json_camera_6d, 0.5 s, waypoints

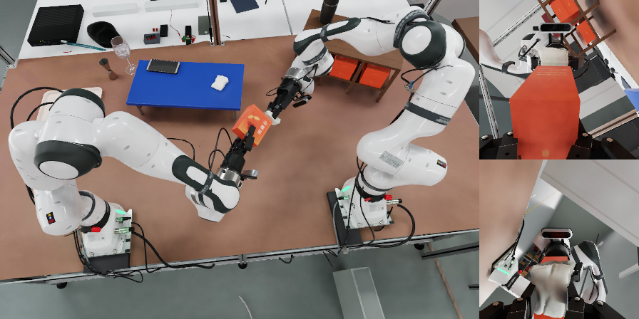R 122 -166 1054, -50 80 -32, 47 -6 -88, 37. L 33 -109 1006, 39 -88 29, -46 8 88, 50. Camera 1136, -2 -43 -90
{"right": {"position": [0.122, -0.166, 1.054], "rotation": [0.725, 0.594, 0.348, 0.471, -0.059, -0.880], "gripper": 0.037}, "left": {"position": [0.033, -0.109, 1.006], "rotation": [0.797, 0.475, 0.374, -0.464, 0.083, 0.882], "gripper": 0.050}}

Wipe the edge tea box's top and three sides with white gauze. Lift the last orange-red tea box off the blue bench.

{"right": {"position": [0.112, -0.150, 1.049], "rotation": [0.726, 0.597, 0.341, 0.444, -0.029, -0.895], "gripper": 0.000}, "left": {"position": [0.033, -0.111, 1.006], "rotation": [0.799, 0.473, 0.372, -0.463, 0.088, 0.882], "gripper": 0.011}}
